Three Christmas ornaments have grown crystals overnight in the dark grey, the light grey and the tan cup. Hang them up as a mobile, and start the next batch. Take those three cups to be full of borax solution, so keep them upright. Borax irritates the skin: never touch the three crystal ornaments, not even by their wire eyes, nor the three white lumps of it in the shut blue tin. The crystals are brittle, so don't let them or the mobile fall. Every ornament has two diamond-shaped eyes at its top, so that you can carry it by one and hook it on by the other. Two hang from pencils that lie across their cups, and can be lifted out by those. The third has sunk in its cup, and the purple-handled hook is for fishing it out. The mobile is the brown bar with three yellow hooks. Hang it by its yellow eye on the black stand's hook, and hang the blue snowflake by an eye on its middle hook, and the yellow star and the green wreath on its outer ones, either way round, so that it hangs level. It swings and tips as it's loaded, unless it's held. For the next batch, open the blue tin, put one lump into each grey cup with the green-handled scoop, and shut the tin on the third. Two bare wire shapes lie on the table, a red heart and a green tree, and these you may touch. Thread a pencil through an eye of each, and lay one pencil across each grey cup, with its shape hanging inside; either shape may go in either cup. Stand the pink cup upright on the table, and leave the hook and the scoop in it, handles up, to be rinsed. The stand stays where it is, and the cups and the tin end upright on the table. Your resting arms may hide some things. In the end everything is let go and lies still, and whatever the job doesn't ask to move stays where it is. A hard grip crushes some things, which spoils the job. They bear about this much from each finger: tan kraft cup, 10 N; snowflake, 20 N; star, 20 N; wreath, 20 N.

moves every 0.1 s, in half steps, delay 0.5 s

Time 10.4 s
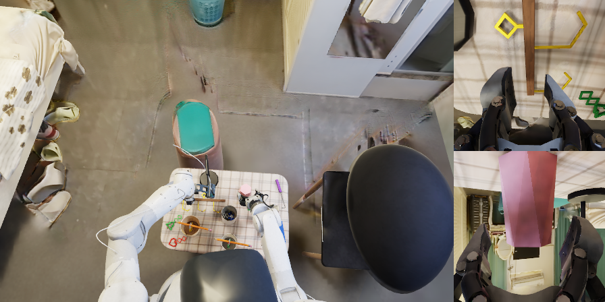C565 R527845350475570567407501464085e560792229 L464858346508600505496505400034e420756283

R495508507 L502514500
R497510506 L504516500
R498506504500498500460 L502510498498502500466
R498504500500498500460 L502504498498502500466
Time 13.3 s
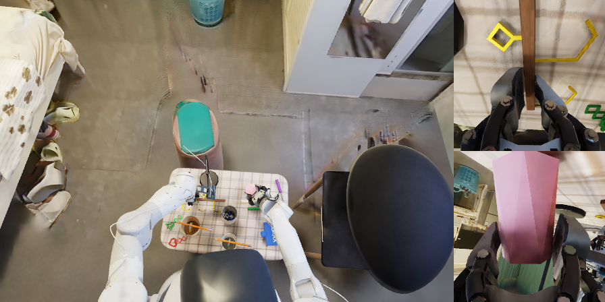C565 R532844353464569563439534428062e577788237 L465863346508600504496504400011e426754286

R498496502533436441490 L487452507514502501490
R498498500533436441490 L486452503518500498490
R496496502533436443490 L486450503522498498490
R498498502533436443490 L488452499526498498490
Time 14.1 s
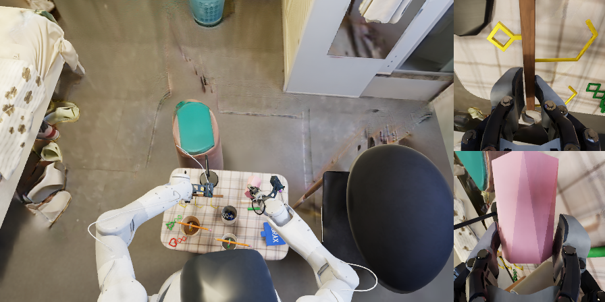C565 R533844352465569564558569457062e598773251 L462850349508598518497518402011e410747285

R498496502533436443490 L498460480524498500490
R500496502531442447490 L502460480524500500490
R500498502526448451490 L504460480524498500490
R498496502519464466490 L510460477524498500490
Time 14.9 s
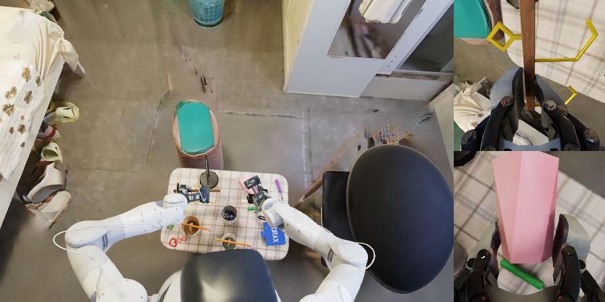C565 R534844353464568564585494553062e603758264 L459829348507583556501556417011e392742275

R565522506496482518490 L524460476522500500490
R555518507497490508490 L516480482512500499490
R551520509497490508490 L520480482512500499490
R542522502496482518490 L521466484520498500490
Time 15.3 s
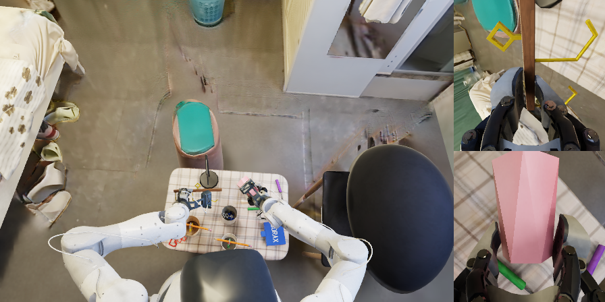C565 R534844353461568562573481566062e604755266 L461819346505569572502572430011e390743272

R553526507497492508490 L522478482514500499490
R537526507498496504490 L520482482510500499490
R514522505499492506490 L521474484514498501490
R518524502 L523476484512500499490e511526489
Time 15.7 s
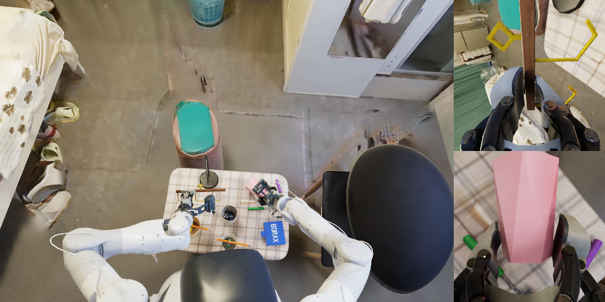C565 R543848353448565555566490574062e605755264 L465810343504558582502582442011e390745271

R510518503 L517486486508500499490e506526483
R500510502 L511488489506498499490
R496506502 L513490491506500499490
R498504502 L511490491506502499490
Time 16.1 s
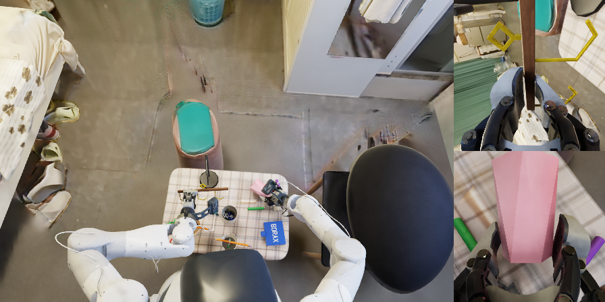C565 R550853353438561549560498580062e602758266 L468803341502547588503588453011e392747271

R498504500 L507496491e502518484
R498500502500498502514 L507496491502500500490e502522480
R496498502500498502513 L507494493504498498490
R498498504500500500511 L509494493504500500490
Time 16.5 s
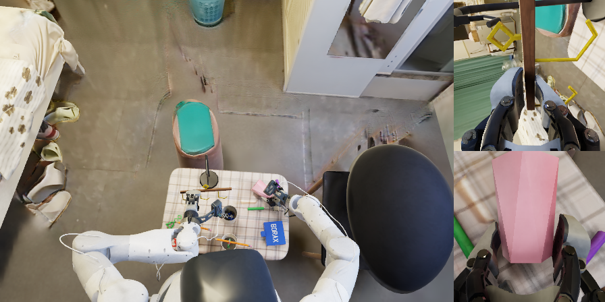C565 R552856354438562548560498580062e599760267 L471799339502540592503592460011e394752269

L505498493
L504504496e500514484
L502504496e500514484
L500506496
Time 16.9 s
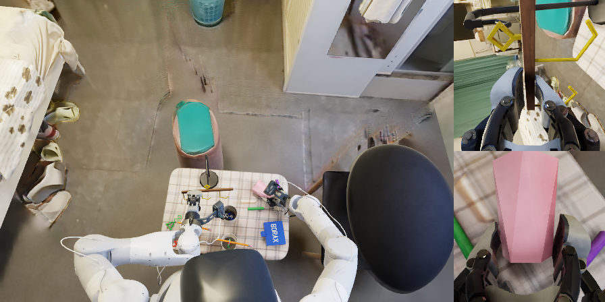C565 R552857353437561547559499581067e598760267 L473796338502536593503593464011e395754267

L502504498
hold
hold
hold
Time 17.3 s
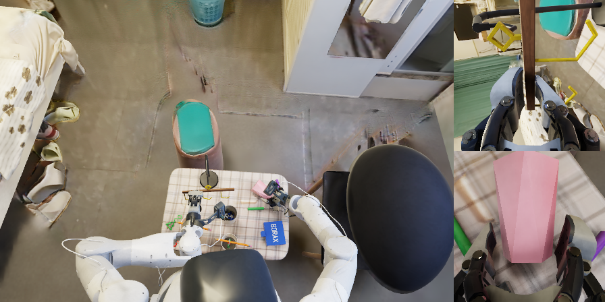C565 R552857353437562547559499581073e598760267 L474795338502534594503594466011e396756266

hold
R498500500500502496505
R498500500497502490505
R494496503492502483507 L500502502
R495494507490504475505 L498502504e498514480
R489490507489504471500 L499502508502502500490e498516474
R488490505487504467500 L497506508
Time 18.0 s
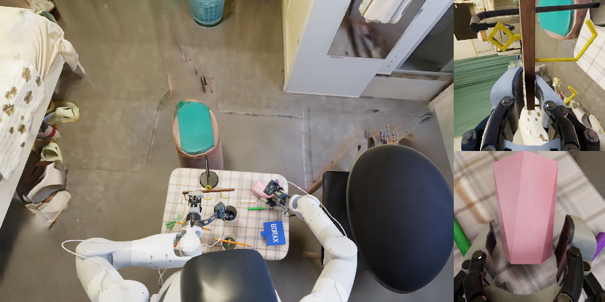C565 R552857354438562548559498580074e598760268 L474796338502535594503594465011e396757265

R486492505485506465500 L495506511
R484492505487506465500 L497506514504500500490
R482492506487504467500 L498506516506500499490e503512486
R486494505485504467500 L498508516506502501490e504514484
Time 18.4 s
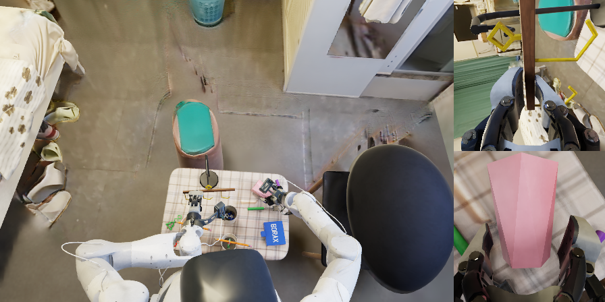C565 R551857354449573545561494579081e599757269 L474796338503535594503594465011e396758264

R488492505487504465500 L495512514508500501490
R490490505487504463500 L495510514512500501490
R490490503487504465500 L497512512514502501490
R490490505489504469500 L497512512516504502490
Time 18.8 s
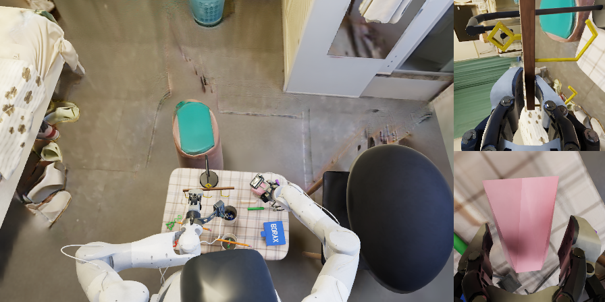C565 R550856355472588538562487577081e596753274 L474797341504533594503594467011e396759262

R496500504492504477500 L499512510516504502490e506514483
R501510506495504484500 L499512508516504500490e506516481
R506512501495502488500 L497510506512502499490
R506514497497502494500 L495508507510504501490
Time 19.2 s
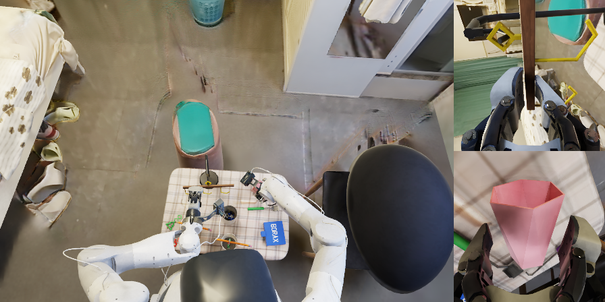C565 R548855356496596528560480577081e585751281 L473798344505525597502597475011e397761260

R506516497 L499506506512506501490
R506514497 L498506502510504503490
R504506496498500498460 L498506502506502501490
R504502496498500498460 L500506502506504499490
